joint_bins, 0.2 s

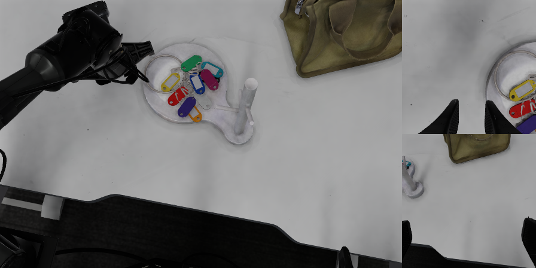R joints 1 -1 -26 10 64 -5, 104 -268 231, 84 18 -52, 16 -98 -8, 99. L joints -23 99 -71 9 55 -59, 349 193 126, 20 4 -98, 52 -85 7, 23. Camera 26 -25 938, 28 6 -96, 20 -98 0

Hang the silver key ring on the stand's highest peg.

128 128 128 128 128 128 255 126 138 120 128 130 120 57
